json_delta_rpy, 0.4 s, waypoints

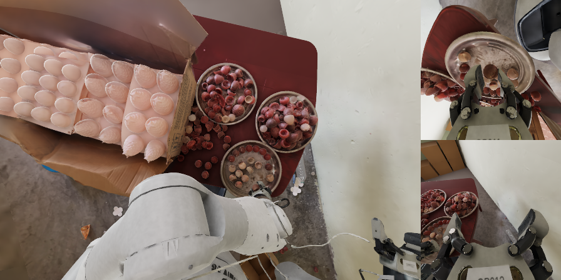R 456 -350 297, 92 25 -29, 25 -97 -2, 126. L 298 -85 59, 13 -12 -98, -88 44 -17, 30. Camera 389 200 704, -3 -2 -100, 53 -85 0

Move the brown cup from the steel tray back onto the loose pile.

{"left": {"position": {"x": 32.7, "y": 125.9, "z": 13.1}, "rotation": {"roll": -1.7, "pitch": 1.7, "yaw": 27.3}, "grip": 0.19}}
